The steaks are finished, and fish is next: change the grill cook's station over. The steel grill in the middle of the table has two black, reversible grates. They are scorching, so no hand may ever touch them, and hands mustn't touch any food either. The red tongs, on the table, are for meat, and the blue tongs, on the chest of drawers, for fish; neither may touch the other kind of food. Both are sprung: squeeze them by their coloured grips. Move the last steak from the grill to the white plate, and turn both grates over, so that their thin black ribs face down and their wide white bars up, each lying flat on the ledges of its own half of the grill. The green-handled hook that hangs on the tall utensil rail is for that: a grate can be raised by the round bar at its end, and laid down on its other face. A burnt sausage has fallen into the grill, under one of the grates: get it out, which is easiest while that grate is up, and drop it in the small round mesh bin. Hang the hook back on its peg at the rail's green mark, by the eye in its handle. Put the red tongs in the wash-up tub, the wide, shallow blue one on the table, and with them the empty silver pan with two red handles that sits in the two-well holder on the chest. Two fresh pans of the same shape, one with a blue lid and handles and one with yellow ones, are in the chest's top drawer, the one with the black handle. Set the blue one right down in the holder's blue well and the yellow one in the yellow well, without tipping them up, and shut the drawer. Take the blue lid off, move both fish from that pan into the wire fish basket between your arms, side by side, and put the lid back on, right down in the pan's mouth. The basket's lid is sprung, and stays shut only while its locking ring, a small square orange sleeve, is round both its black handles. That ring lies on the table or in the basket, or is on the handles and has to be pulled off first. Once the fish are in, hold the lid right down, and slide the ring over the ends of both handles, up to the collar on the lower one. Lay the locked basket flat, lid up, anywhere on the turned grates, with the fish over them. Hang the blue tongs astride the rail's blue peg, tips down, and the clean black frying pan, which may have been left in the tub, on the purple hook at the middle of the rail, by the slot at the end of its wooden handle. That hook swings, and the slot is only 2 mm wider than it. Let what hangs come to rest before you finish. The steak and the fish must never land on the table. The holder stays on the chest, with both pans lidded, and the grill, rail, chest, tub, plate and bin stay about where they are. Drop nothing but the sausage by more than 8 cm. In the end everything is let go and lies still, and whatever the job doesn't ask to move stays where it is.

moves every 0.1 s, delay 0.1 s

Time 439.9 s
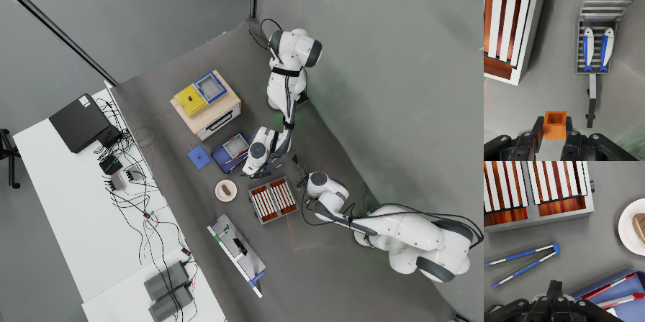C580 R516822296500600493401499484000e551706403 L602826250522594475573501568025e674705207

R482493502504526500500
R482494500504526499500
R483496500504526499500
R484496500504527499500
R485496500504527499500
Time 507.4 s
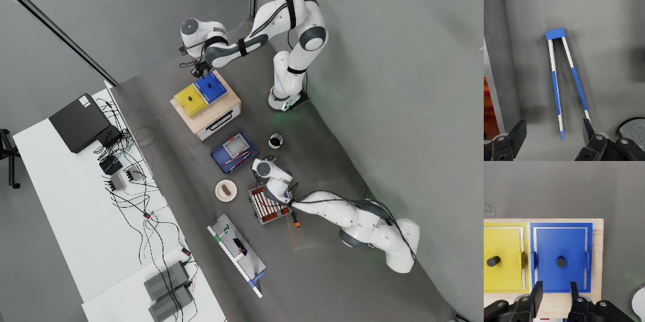C580 R449778415504600503578495562033e567703429 L547850299525596513456499590065e625749225

L499504513503490494500
L499505514502490494500
L500506514502490494500
L501505513502491494500
L501504511503494495500
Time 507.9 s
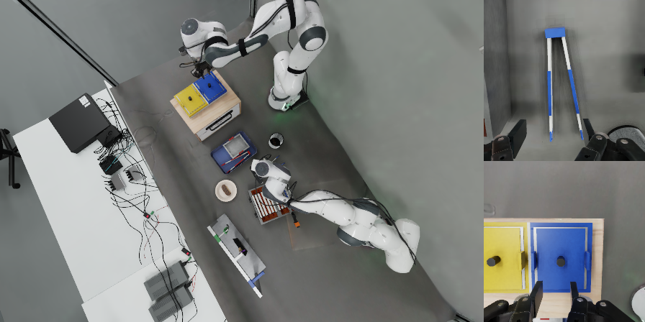C580 R449778415504600503578495563033e567703429 L546852302526595516446501584065e624752227

L502502508503496495500
L502500506503498496500
L503500505503499496500
L503500505503499496500
L504500505503499496500
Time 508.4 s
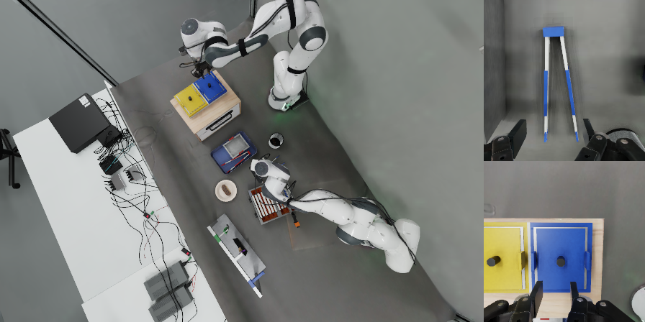C580 R449778415504600503578495563033e567703429 L545852302526595516444501583065e624753227

L504500505503499496500
L504500504503499496500
L504500504503499496500
L504500504503499496500
L504500505503499496500
L504500505503499496500
L502501504503499497500
L502501503502500497500
L502501503502500497500
L502500503502500497500
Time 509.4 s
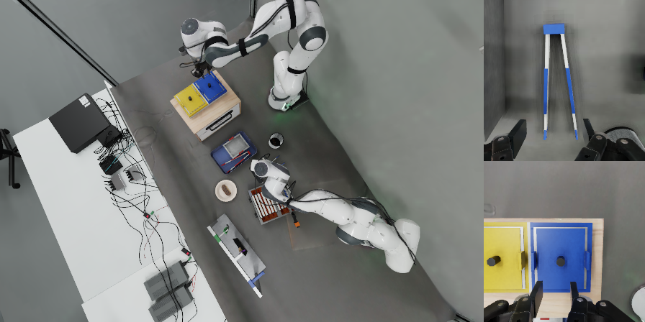C580 R449778415504600503578495563033e567703429 L546852303527595517443501582065e624753227

L502500504502500498500
L502500504502500498500
L502501503502500498500
L501501503502500498500
L501501503502500498500
L501501503502500498500
L501501503502500498500
L501501503502500498500
L501501502
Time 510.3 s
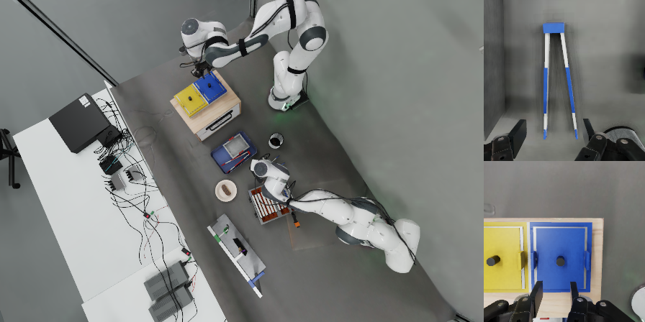C580 R450778415504600503578495563033e567703429 L546852303528594518443501582065e624754227

hold
hold
hold
hold
hold
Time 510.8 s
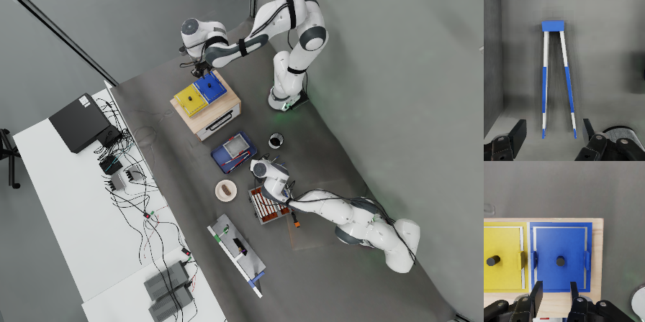C580 R450778415504600503578495563033e567703429 L546852304528594519443501582065e623755228

hold
hold
hold
hold
L501512501
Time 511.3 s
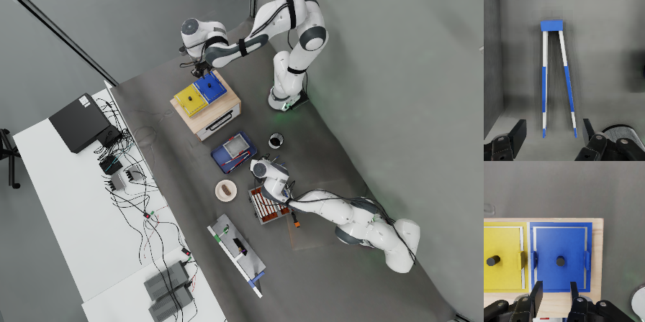C580 R450778415504600503578495563033e567703429 L546852304529594519444501583065e623755228

L502523502
L501525502500499500500
L499527503
L497524504
L496520504
L495517504
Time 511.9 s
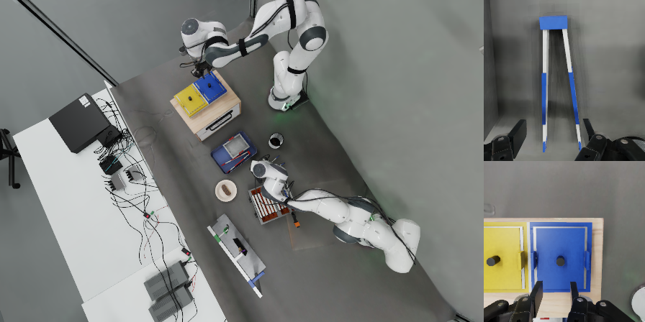C580 R450778415504600503578495562033e567703429 L548861303531593518444503583065e622758228

L495514503
L495512503
L495511503
L495511503
L495511503
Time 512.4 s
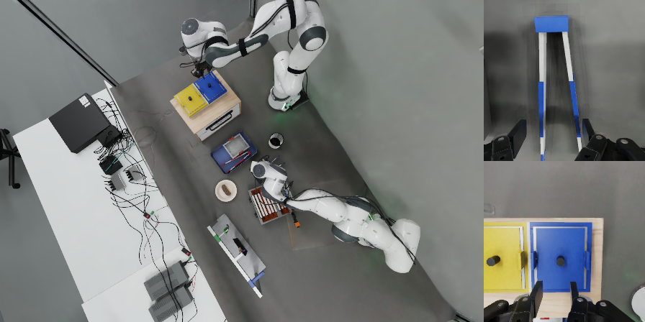C580 R450778415504600503578495562033e567703429 L548866303531593518443503582065e622761229

L495509503
L495506504
L495504504
L494502504
L495502503
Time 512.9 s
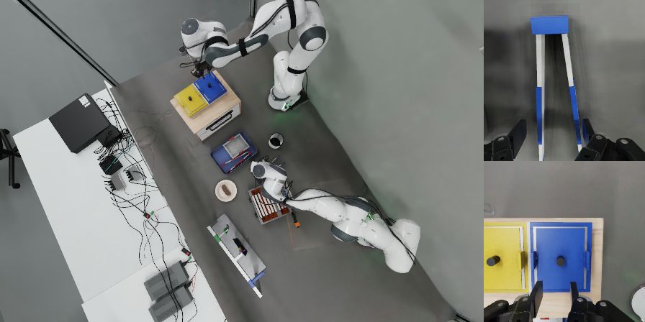C580 R450778415504600503578495562033e567703429 L548868304531593518443502582065e622762229

L495502503
L495502502
L495502502
L495502502
L496502503
L497502502
L498502502
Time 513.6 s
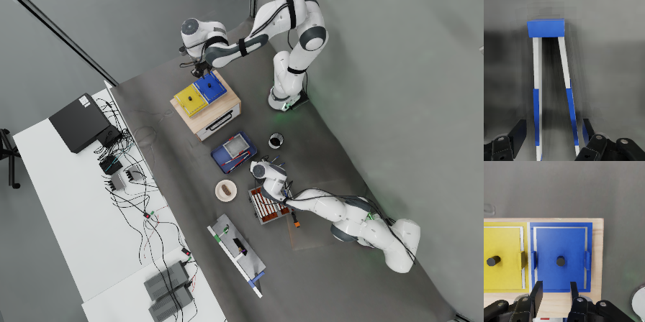C580 R450778415504600503578495562033e567703429 L547868304529594519443501582065e621762229

hold
hold
hold
L499500501501500501469
L499500501501500500469
L500500500500500500470
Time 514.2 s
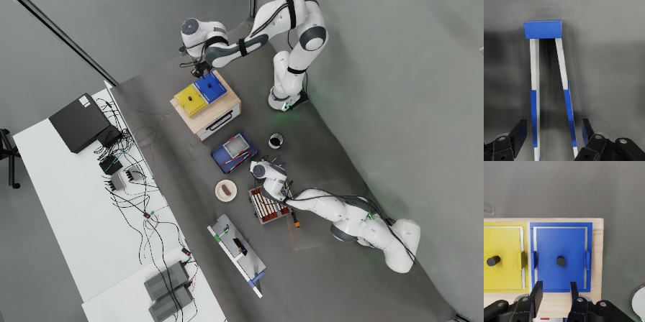C580 R450778415504600503578495562033e567703429 L546868304529594519443501582048e621762229

L501500500500500500486
L502502499
L502502499
L502502499
L502502499
L502502499
L502502499
L502502499
L502492499
L502482499
L502467499
L502452499
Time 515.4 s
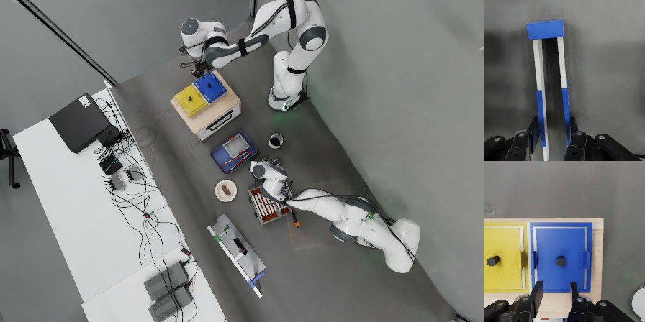C580 R450778415504600503578495562033e567703429 L546867304528594520443500582034e622761229

L503435498
L505423497
L507418497
L507418497499498498500
L507423490498497499500
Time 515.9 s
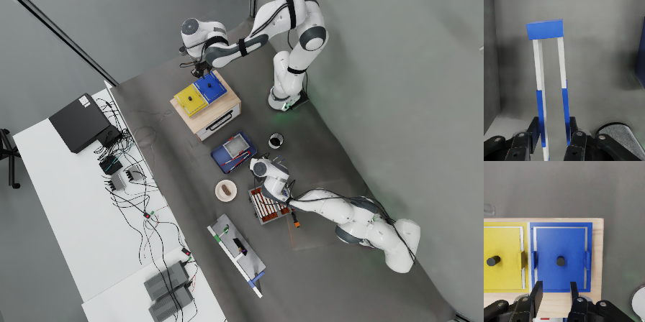C580 R450778415504600503578495562033e567703429 L545845305527594519445499583034e625752228

L507428484497497501500
L506436470495497504500
L507441456492497507500
L509452445489496509500
L509460439487497511500
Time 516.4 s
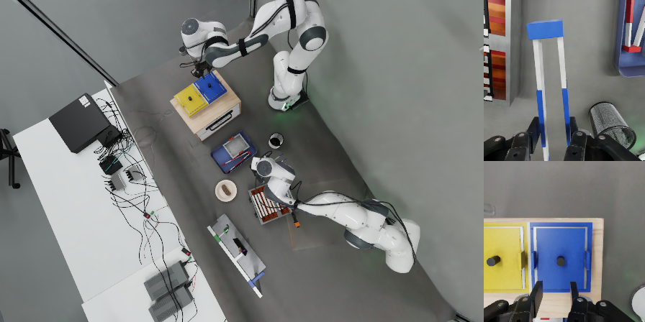C580 R450778415504600503578495562033e567703429 L543824298521596517444498583034e630740224

L509467438487497513500
L510476451489497510500
L510478452489497510500
L509477451489497511500
L507475447489496513500
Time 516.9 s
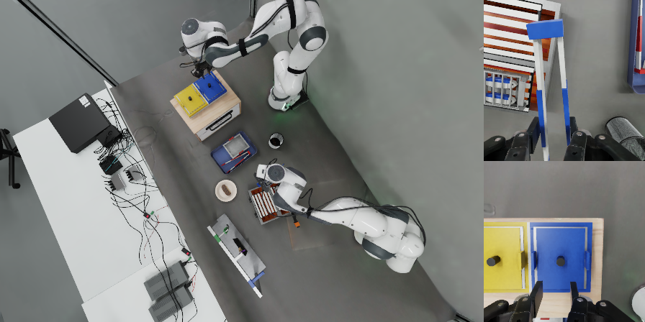C580 R450778415504600503578495562033e567703429 L544816283509599506444500583034e640726218

L507477455491496511500
L508474453490497511500
L508473451490497512500
L506471448489497513500
L507475456491497511500
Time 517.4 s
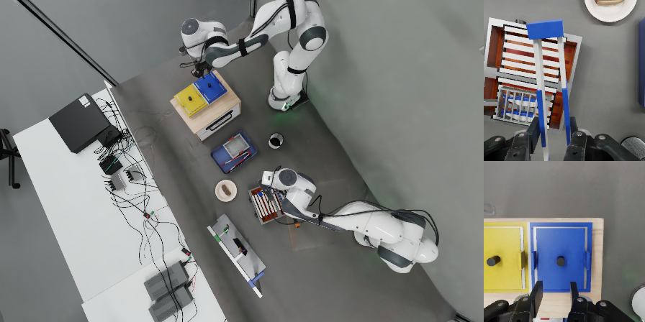C580 R450778415504600503578495562033e567703429 L543810268496600496443501582034e649717214

L508474455491497512500
L507473453491497513500
L507472449490497514500
L508475457492497511500
L508474455492497512500
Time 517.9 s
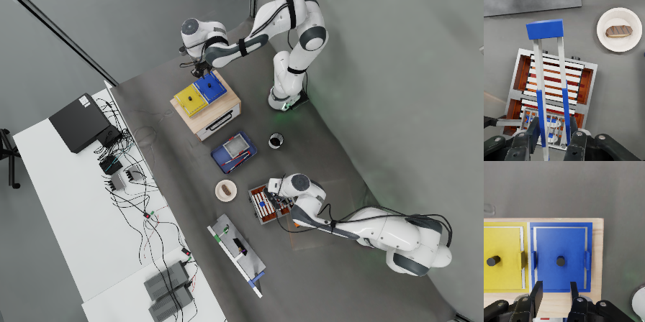C580 R450778415504600503578495562033e567703429 L543803254484598487442501582034e659711210

L507473453491497513500
L506472449490497515500
L507476458492497512500
L507476457492497512500
L505476454491497513500
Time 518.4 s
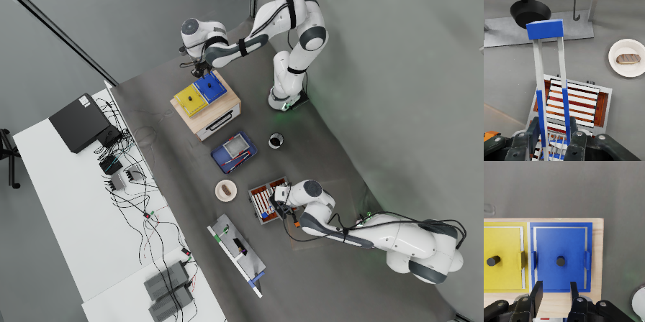C580 R450778415504600503578495562033e567703429 L543797241472594478442502581034e667707205

L503475449490497515500
L505479459493497512500
L505480457493498513500
L504480454492498514500
L502479449490498516500
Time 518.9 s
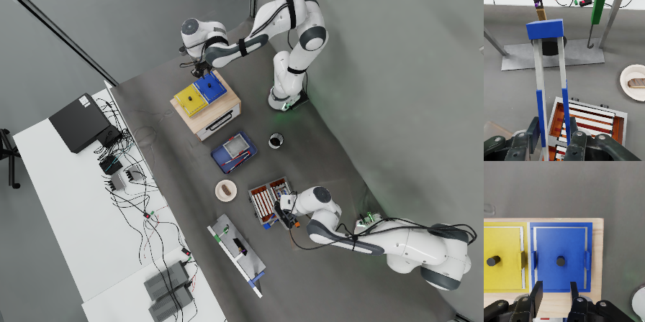C580 R450778415504600503578495562033e567703429 L541793226460586469441502580034e674704202

L504482460493498513500
L504483459493498513500
L502484456492498514500
L500484450490498516500
L502486461493498513500
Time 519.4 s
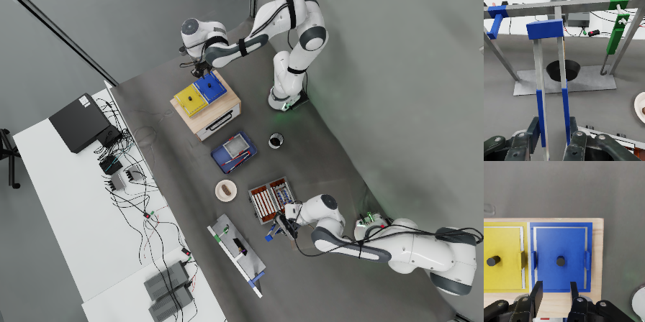C580 R450778415504600503578495562033e567703429 L539791211449576459440502580034e679703199

L502487461493498513500
L500487458492499515500
L498487452491499517500
L500488461493499513500
L501489461493499513500
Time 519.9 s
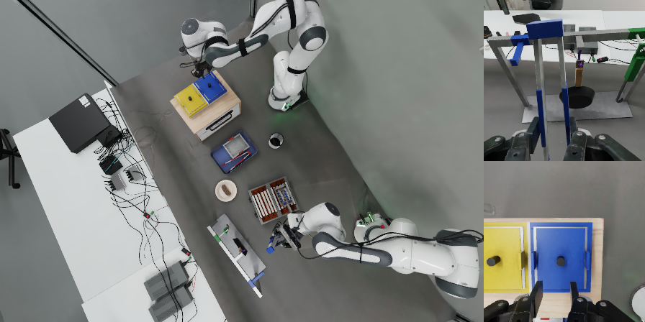C580 R450778415504600503578495562033e567703429 L537791196440564452439502579034e681703197

L498487459492499514500
L497487456492499516500
L498488463494499514500
L498489467495499512500
L497489472495500511500
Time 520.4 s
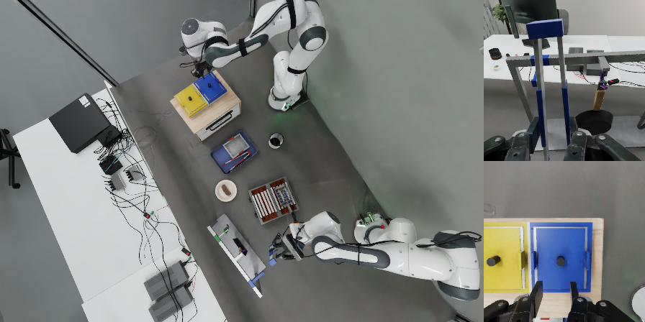C580 R450778415504600503578495562033e567703429 L535791181433550446438501578034e681703196

L496489476495500510500
L496491478496500509500
L495491481496500508500
L495492484497499508500
L495492486497499507500
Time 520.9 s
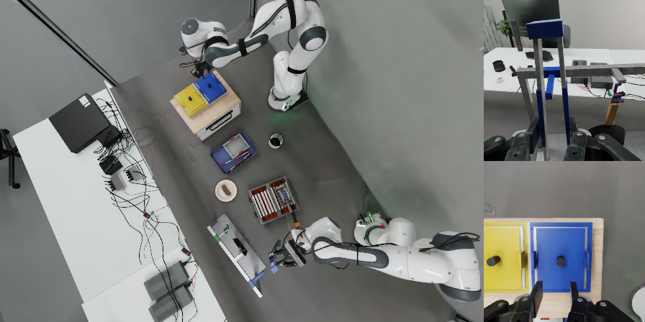C580 R450778415504600503578495562033e567703429 L535790174429542444438500578034e681703195

L495492487497499507500
L495491486497499507500
L495491485497499507500
L495491487497499507500
L496490490497499506500
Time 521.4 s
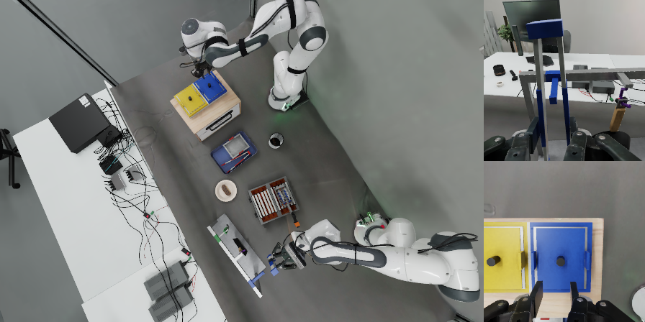C580 R450778415504600503578495562033e567703429 L534791171428539443438500579034e680703195

L496490493498499505500
L497490495498499505500
L497489495498499505500
L497489495498499505500
L497489495498499505500
L497489496498499505500
L497490496498499505500
L497491497499500504500
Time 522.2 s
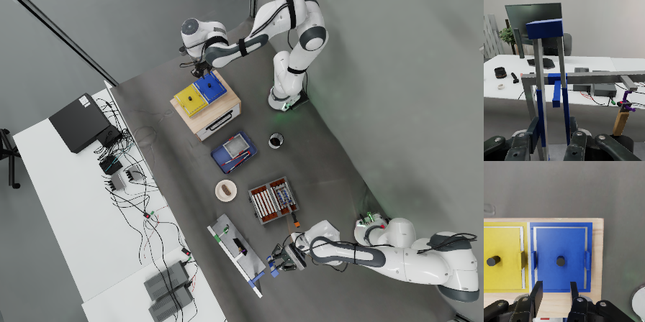C580 R450778415504600503578495562033e567703429 L534790170427537442437499578034e679703195

L497492498499500503500
L498492498499500503500
L498493498
L498493498
L498493498
L498493498
L498493498
L498493498
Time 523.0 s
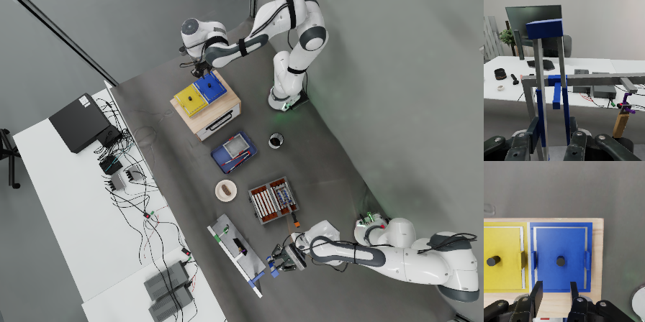C580 R450778415504600503578495562033e567703429 L533790169427536442438499578034e679703195

L499494499
L499495500
L499496500
L499496500
L499496500
L499496500
L499496500
L499496500
L499496501
L500497501
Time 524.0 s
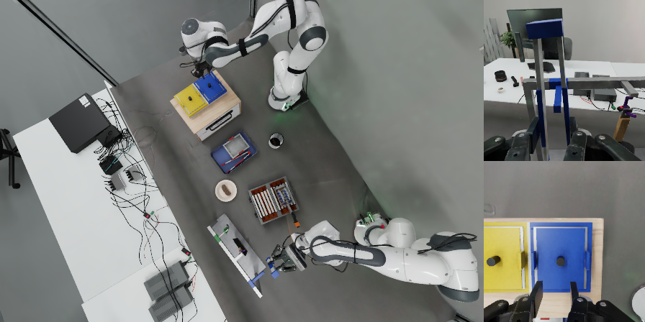C580 R450778415504600503578495562033e567703429 L533789169427535442437498578034e679703195

L500498501
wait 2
L495499496
L489499491499499500500
L483500486
L479503484499498500500
L475507484
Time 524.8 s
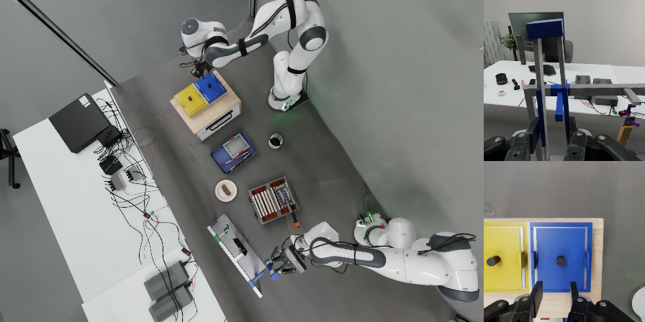C580 R450778415504600503578495562033e567703429 L531786166427533441436498577034e677703194

L474509484
L473509484499499499500
L473509483
L474510484500499499500
L476512485
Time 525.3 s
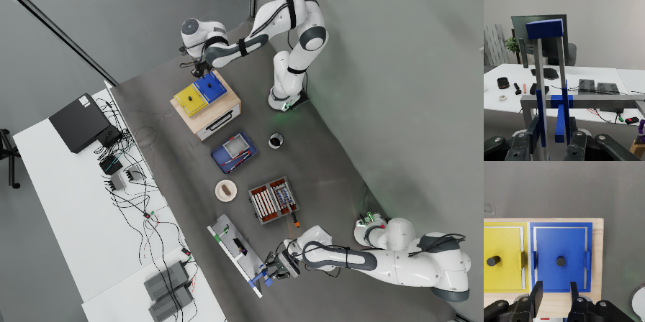C580 R450778415504600503578495562033e567703429 L524787160428532438435499576034e670705194

L480519489
L485526493
L489533497
L492537499
L494538499
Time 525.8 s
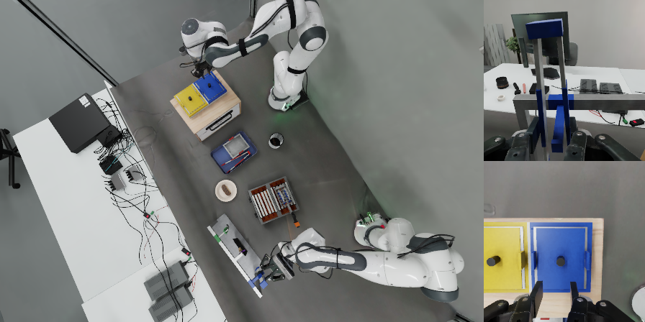C580 R450778415504600503578495562033e567703429 L520794157428532438435499576034e663707193

L495538499
L495537499
L495537499
L495536500
L495534501
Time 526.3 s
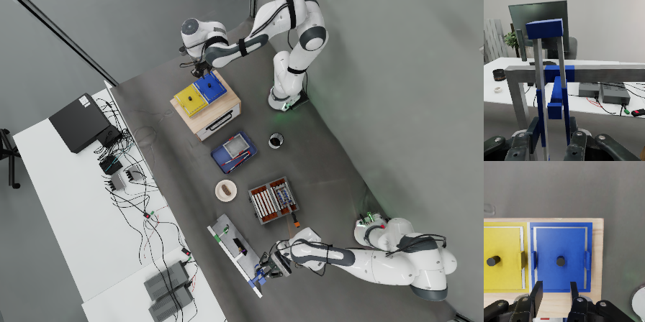C580 R450778415504600503578495562033e567703429 L520806156428533439435499576034e657710193

L495527502
L495523502
L496520502
L496517502
L497516501
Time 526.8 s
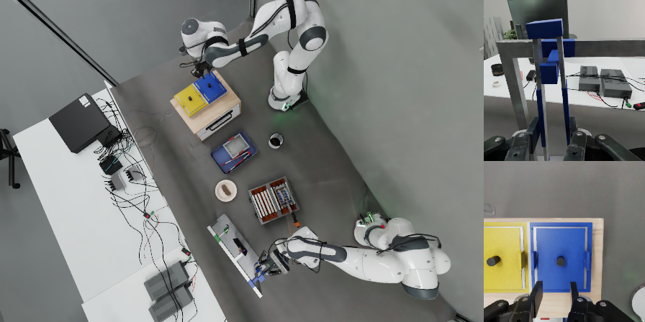C580 R450778415504600503578495562033e567703429 L519814156428533439435499576034e653712193

L497515501
L497513501
L497514501
L497514502
L497514502
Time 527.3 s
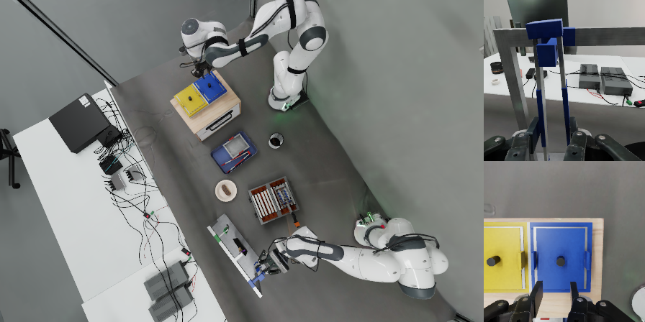C580 R450778415504600503578495562033e567703429 L519817156428533439435499576034e651714193

L497512502
L497509501
L497507501
L497506501
L497506501
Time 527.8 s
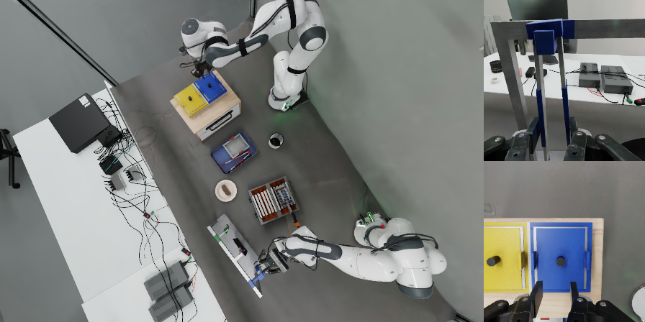C580 R450778415504600503578495562033e567703429 L519819157428533439435499576034e649714193

L497506501
L498506501
L498505501
L500505501
L501505501
L502505500
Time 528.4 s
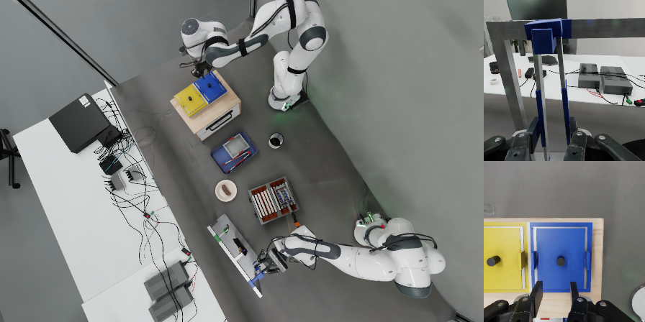C580 R450778415504600503578495562033e567703429 L518819157428532438435499576034e649715193

L502505500
L502505500
L502505500
L502505500
L502505500
L502505500
L502505500
L502505500
L502505500500499499529
L502505500500499499529
L502505500500499499528
L502504499500499499515
L501500498
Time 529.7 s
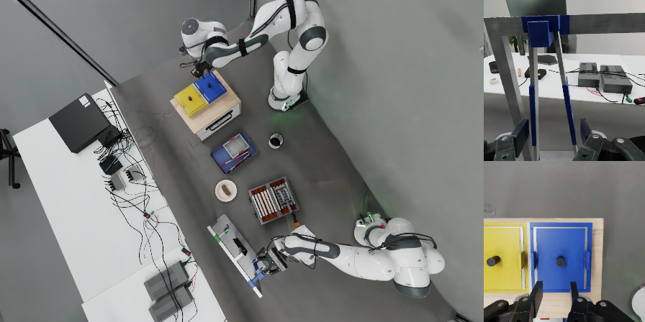C580 R450778415504600503578495562033e567703429 L518822157428533439435500576063e648715193

L500494498
L499490498
L499489498
L499489498
L500489498
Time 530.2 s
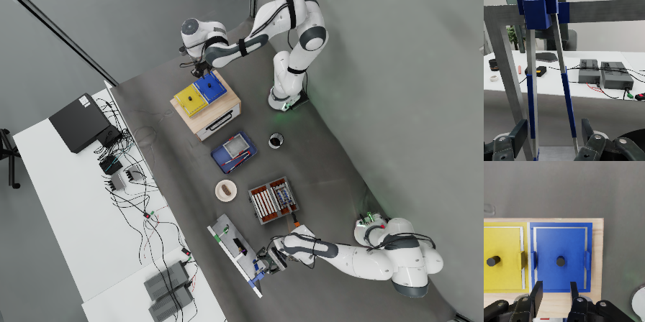C580 R450778415504600503578495562033e567703429 L518822157428533438435500576063e647716193

L501491499
L502493500
L510491506
L518488512
L525485517
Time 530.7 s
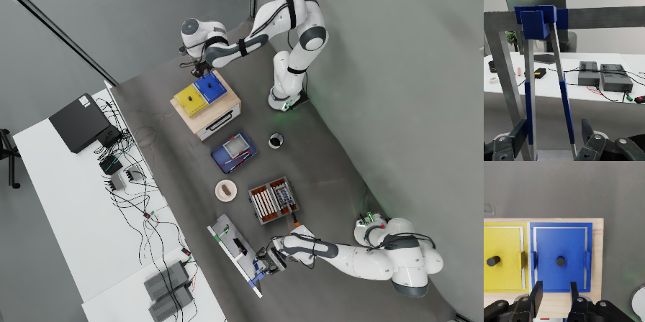C580 R450778415504600503578495562033e567703429 L517821158428532439435500576063e648715194

L533482520
L537480521
L539479521
L540479521
L540480520
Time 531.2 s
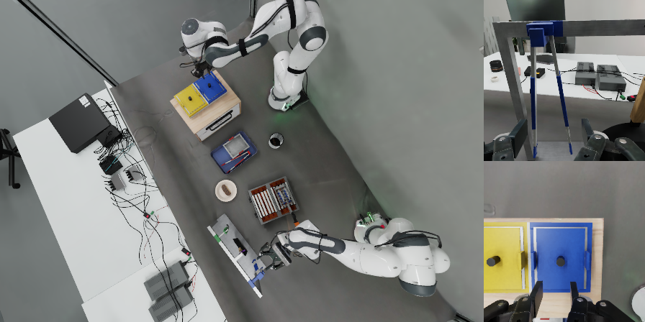C580 R450778415504600503578495562033e567703429 L525817166428532439435498576063e654712196

L538482519
L535483516
L531485513
L525487508498499498500
L523489506498499498500
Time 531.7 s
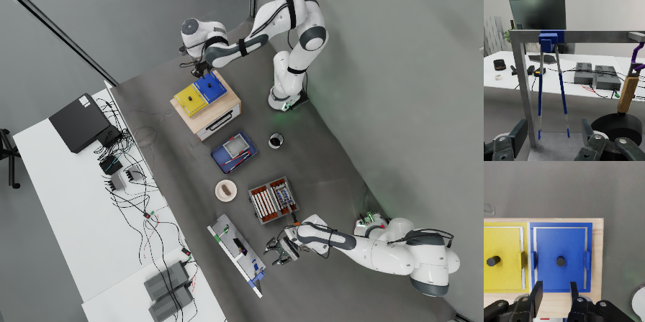C580 R450778415504600503578495562033e567703429 L532814172427532439435497576063e662708197

L521490505498499498500
L520490505498499498500
L520489506498499498500
L520489506498499498500
L520488507498499497500
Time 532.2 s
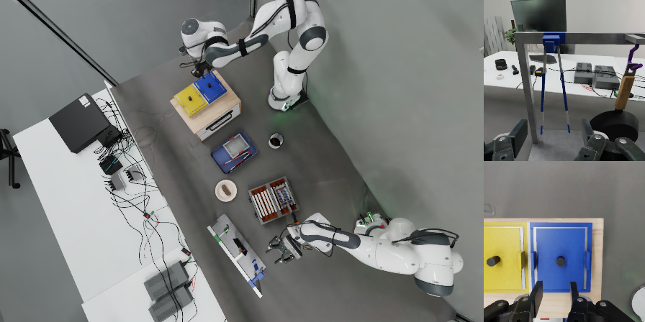C580 R450778415504600503578495562033e567703429 L535813174428532439435497576063e665707197

L519489505497499497500
L517490503497499498500
L515491501497500498500
L514493500498500498500
L513493500
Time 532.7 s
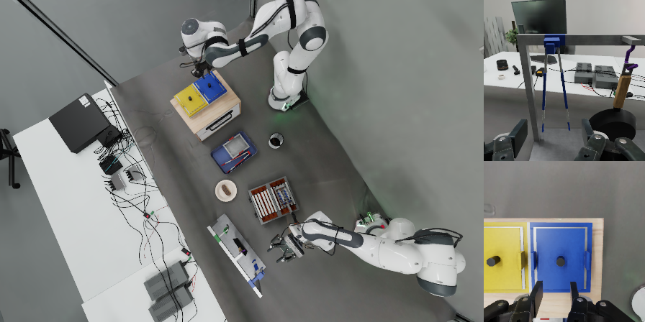C580 R450778415504600503578495562033e567703429 L537812175428532439435497576063e667706198

L512493500
L511492500
L511492500
L511492500
L511492500
L511493500
L511493500
L509495500
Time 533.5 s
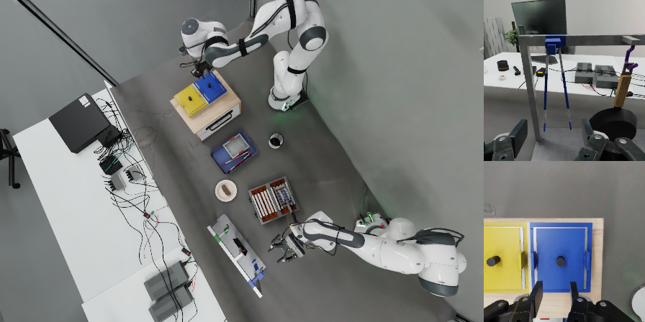C580 R450778415504600503578495562033e567703429 L538811175428532439435498576063e668706198

L506497499
L505499499
L504500499
L504500499
L503499499
L503499499
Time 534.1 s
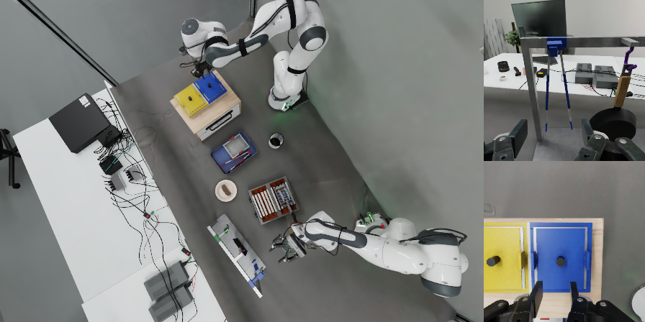C580 R450778415504600503578495562033e567703429 L539810176428532439435499576063e669705197

L503499499
L503499498
L503499498
L502499498
L502498498
L502498498
L502498498
L502498498
L502499498
L502499498
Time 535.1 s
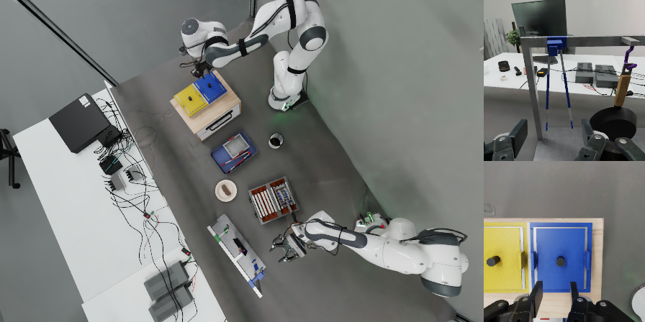C580 R450778415504600503578495562033e567703429 L539810176428532439435499576063e669705198

L502499499
hold
hold
hold
hold
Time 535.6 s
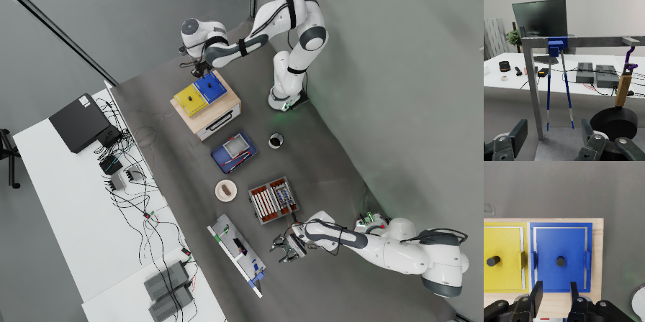C580 R450778415504600503578495562033e567703429 L540810175428532438435499576063e670705197

hold
hold
hold
hold
hold
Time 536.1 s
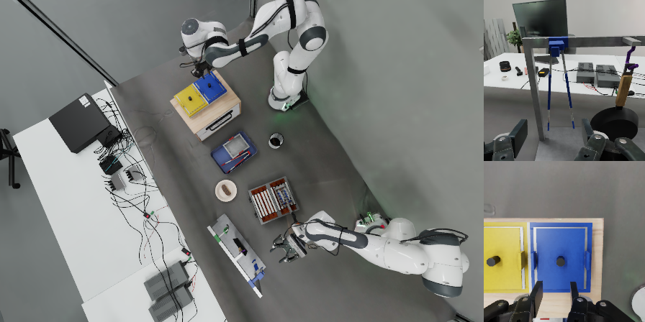C580 R450778415504600503578495562033e567703429 L540810175428532438435500576063e670705197

hold
hold
hold
hold
hold
